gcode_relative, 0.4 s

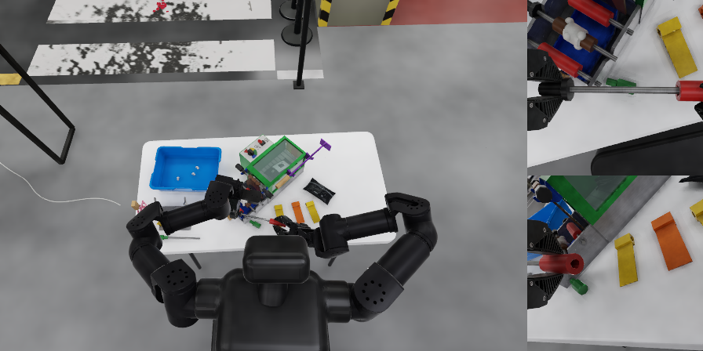R 345 -30 132, 52 53 -67, -84 20 -50, 24. L 396 150 122, 1 2 -100, -97 24 0, 17. Camera -93 15 1377, 47 1 -88, 1 -100 -1

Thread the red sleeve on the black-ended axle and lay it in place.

T1 G91 G1 X10.2 Y44.3 Z-0.1 A0.0 B0.0 C0.0 S10.5
T2 G91 G1 X0.0 Y0.0 Z0.0 A0.0 B0.0 C0.0 S1.3
